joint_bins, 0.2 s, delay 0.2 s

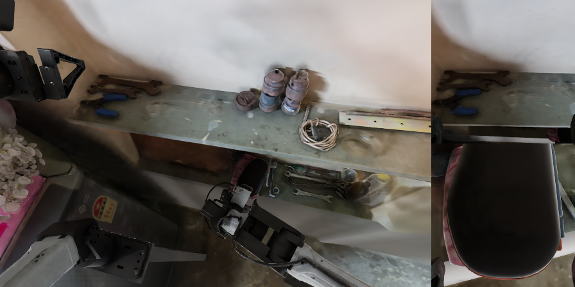R joints 68 208 140 -11 49 77, 281 48 76, 75 -17 -64, -24 -97 -2, 98. L joints 19 50 64 -49 14 11, 268 359 766, 83 3 -56, 3 -100 -1, 98. Camera 57 -1 1013, 41 20 -89, 23 -97 -11

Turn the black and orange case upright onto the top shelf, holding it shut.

125 127 125 133 127 123 255 128 128 128 128 128 128 255
